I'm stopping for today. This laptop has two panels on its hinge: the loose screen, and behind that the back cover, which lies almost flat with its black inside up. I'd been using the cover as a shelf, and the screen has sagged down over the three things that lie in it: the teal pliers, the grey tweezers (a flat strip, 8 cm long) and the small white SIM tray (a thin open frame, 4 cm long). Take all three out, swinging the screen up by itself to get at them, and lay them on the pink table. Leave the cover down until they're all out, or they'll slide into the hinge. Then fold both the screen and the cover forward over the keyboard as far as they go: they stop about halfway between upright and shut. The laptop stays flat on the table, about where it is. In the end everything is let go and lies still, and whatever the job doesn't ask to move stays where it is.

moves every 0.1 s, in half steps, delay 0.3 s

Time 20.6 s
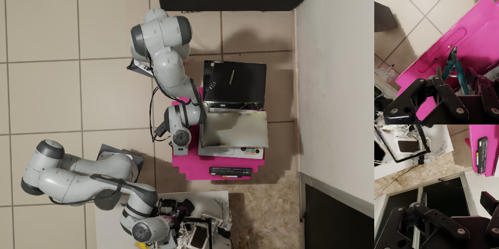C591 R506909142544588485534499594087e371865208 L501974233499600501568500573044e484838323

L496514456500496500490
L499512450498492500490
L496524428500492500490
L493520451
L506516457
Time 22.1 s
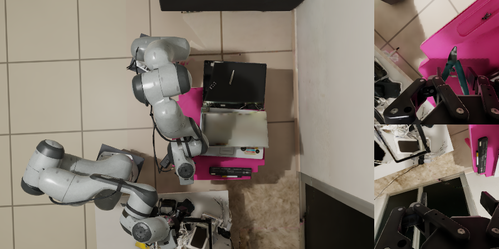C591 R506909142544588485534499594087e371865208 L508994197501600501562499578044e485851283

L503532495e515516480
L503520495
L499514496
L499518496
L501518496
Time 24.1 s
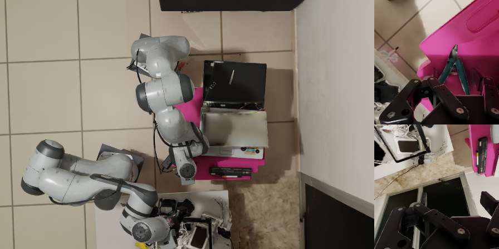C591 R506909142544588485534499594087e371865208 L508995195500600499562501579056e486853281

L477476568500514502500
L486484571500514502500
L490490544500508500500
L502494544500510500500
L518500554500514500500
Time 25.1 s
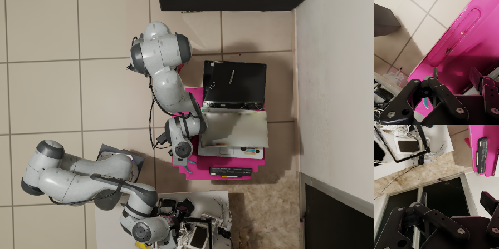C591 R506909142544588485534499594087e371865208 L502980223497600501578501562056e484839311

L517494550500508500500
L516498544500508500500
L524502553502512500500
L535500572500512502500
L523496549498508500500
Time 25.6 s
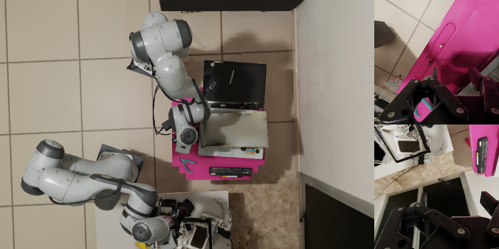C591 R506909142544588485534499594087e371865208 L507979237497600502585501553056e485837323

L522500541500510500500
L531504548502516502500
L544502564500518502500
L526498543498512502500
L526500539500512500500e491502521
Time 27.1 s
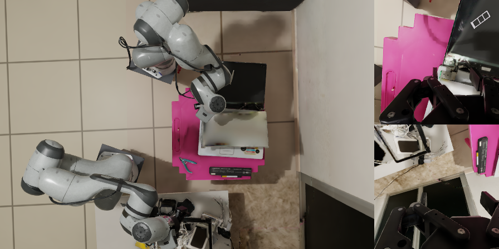C591 R506909142544588485534499594087e371865208 L536980273494600505599505516056e485838341

L535502535500510502500
L531502532502512500500
L540504541502516502500
L554504555500516502500
L535504535500512502500
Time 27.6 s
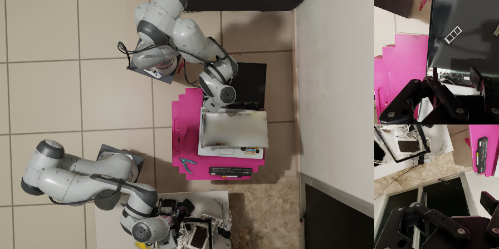C591 R506909142544588485534499594087e371865208 L545981282494600506600506503056e486839342

L531504530502512500500
L540504539502516502500
L552504551500516502500
L533504536500510502500
L523504523500508500500
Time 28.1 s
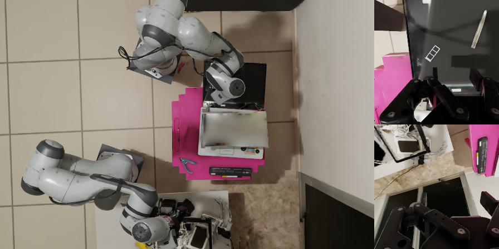C591 R506909142544588485534499594087e371865208 L557981293494599508599507489056e488839341

L523504521502510500500
L526502527500508500500
L519502520500506502500
L514502514500506502500
L512504510
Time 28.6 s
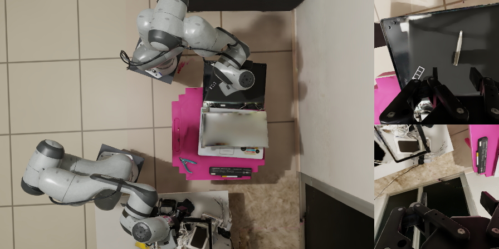C591 R506909142544588485534499594087e371865208 L564982301494599509598508481056e491839339

L509502509500502500500
L509502509500504500500
L509502509
L509504509500504500500
L505504505
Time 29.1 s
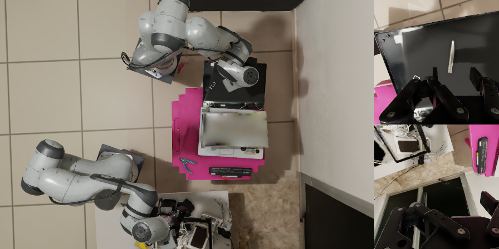C591 R506909142544588485534499594087e371865208 L568982305494599509597508476056e493839337

hold
hold
hold
hold
hold
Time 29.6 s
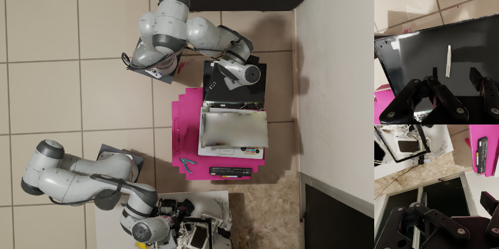C591 R506909142544588485534499594087e371865208 L570982306494599509596508474056e493839336

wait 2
L500524502500500500476
L499544504500502500476
L499552504500502500479
L500538502500502500489
L500526502
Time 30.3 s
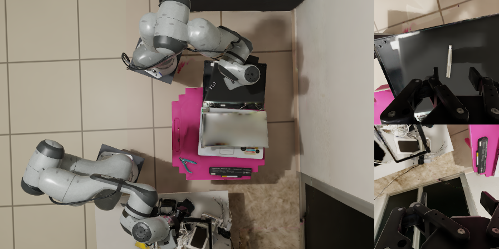C591 R506909142544588485534499594087e371865208 L569986307494599509596508474043e495839333

L498522502
L498518500
L498516500
L498514500
L498514500
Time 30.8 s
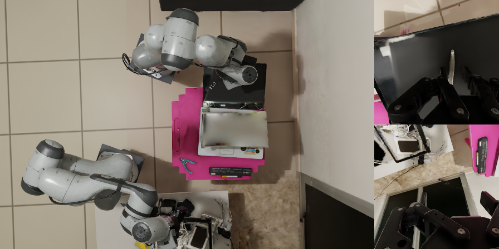C591 R506909142544588485534499594087e371865208 L569994308494599510596508474032e501840321

L500514500
L500510500
L500506500
hold
L498502502
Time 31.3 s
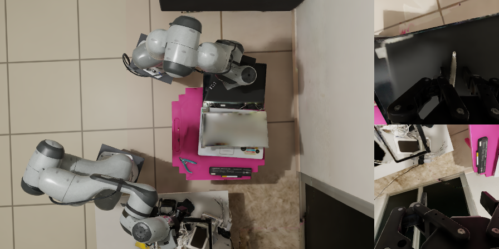C591 R506909142544588485534499594087e371865208 L569997308494599509596508473032e503841316

L498502502
L498502502
L498502502
L498502502
L498502502
L498502502
L498502502
L498502502
L498502502
L498502502
L498502502500500502468
L498504502500500502468
L496504503500500502471
L490504503502500502481
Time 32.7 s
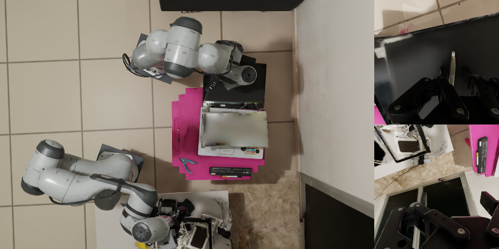C591 R506909142544588485534499594087e371865208 L569997307494599509596508473030e503842315

L490504503502500502492
L490504503500500502493
L490504503500500502493
L490504503500500502493
L490504503
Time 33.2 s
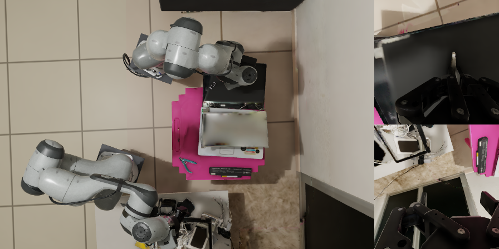C591 R506909142544588485534499594087e371865208 L570997307495599509596508473007e503842315

L490504503
L490504503
L490504503
L490504503
L490504503
L490504503
L486460500
L484416498
L471412478498496498493
L458446472500492498493
L447486457503494495493
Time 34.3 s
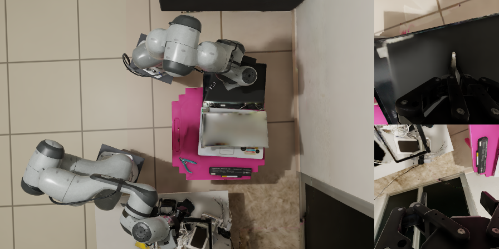C591 R506909142544588485534499594087e371865208 L568990306494599510596508473007e500841322

L453492452505492495493
L452488460501490494493
L446494459499492496493
L445496455501492494493
L449496453501492494493
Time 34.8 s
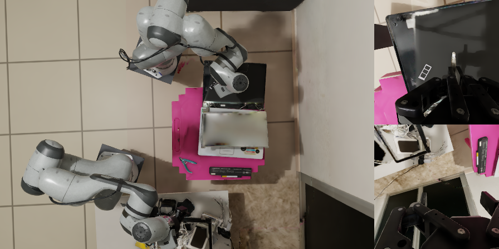C591 R506909142544588485534499594087e371865208 L556983297496599510598506481007e489839342

L449496451501492494493
L449496453499492496493
L447496453499492496493
L445496453501490496493
L468496472499494496493
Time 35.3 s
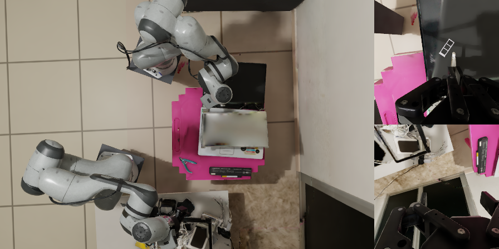C591 R506909142544588485534499594087e371865208 L542983285499599511599502488007e486839344

L469496470500496498493
L463496465499492496493
L442496448501492496493
L465496469501494496493
L472496474500494498493
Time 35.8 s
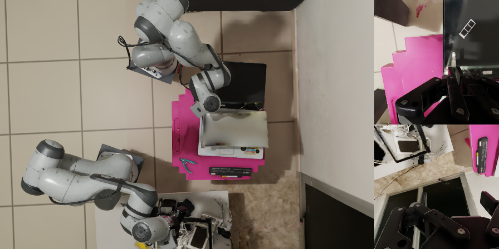C591 R506909142544588485534499594087e371865208 L531983276501599512600499494007e485839343

L463494465499492496493
L442496448501492496493
L443502452499492494493
L448508459495490493493
L444510464491490491493
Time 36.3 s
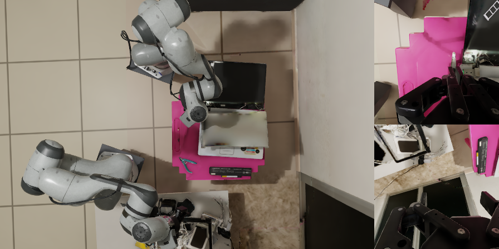C591 R506909142544588485534499594087e371865208 L518982265504599513600496501007e484838339

L450532473491492491493
L465550479489494492493
L476554485489496492493
L493542493493498495493
L508532497
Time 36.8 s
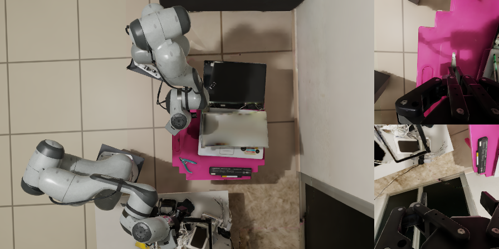C591 R506909142544588485534499594087e371865208 L505989257510599507599489509007e484838329

L516528498
L509524495
L507516495
L507512495
L508510497
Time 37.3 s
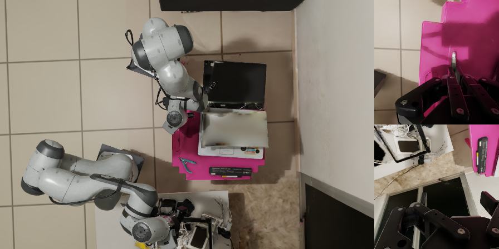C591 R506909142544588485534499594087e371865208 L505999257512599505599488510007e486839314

L506510497
L508512497
L507512495
L505506495
L500500500
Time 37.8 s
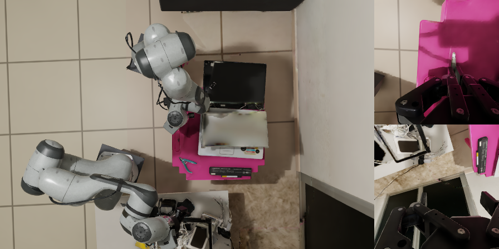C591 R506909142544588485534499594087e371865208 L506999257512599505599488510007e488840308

hold
hold
hold
hold
L500498500500500502514
